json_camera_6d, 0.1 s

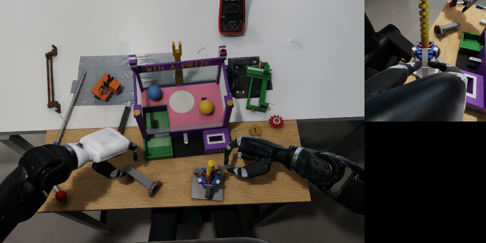R 104 108 799, -76 56 34, -43 -82 39, 9, tips -6 93 166, -6 130 175, -16 97 119, -34 98 119, -51 98 109. L -127 108 814, 32 56 76, 58 -75 31, 33, tips -14 91 170, -15 149 177, 1 103 122, 22 107 121, 38 110 118. Camera 872, -3 -40 -92
{"right": {"position": [0.104, 0.108, 0.799], "rotation": [-0.495, -0.147, -0.856, -0.429, -0.816, 0.388], "gripper": 0.009, "thumb": [-0.006, 0.093, 0.166], "index": [-0.006, 0.130, 0.175], "middle": [-0.016, 0.097, 0.119], "ring": [-0.034, 0.098, 0.119], "little": [-0.051, 0.098, 0.109]}, "left": {"position": [-0.127, 0.108, 0.814], "rotation": [-0.745, -0.347, 0.569, 0.585, -0.750, 0.309], "gripper": 0.033, "thumb": [-0.014, 0.091, 0.170], "index": [-0.015, 0.149, 0.177], "middle": [0.001, 0.103, 0.122], "ring": [0.022, 0.107, 0.121], "little": [0.038, 0.110, 0.118]}}

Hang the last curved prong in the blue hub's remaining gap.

{"right": {"position": [0.105, 0.107, 0.801], "rotation": [-0.501, -0.143, -0.854, -0.421, -0.821, 0.385], "gripper": 0.000, "thumb": [-0.006, 0.093, 0.166], "index": [-0.006, 0.130, 0.175], "middle": [-0.016, 0.097, 0.119], "ring": [-0.034, 0.098, 0.119], "little": [-0.051, 0.098, 0.109]}, "left": {"position": [-0.126, 0.108, 0.814], "rotation": [-0.741, -0.348, 0.574, 0.589, -0.747, 0.308], "gripper": 0.039, "thumb": [-0.014, 0.092, 0.170], "index": [-0.015, 0.148, 0.177], "middle": [0.001, 0.103, 0.121], "ring": [0.022, 0.107, 0.121], "little": [0.038, 0.110, 0.118]}}
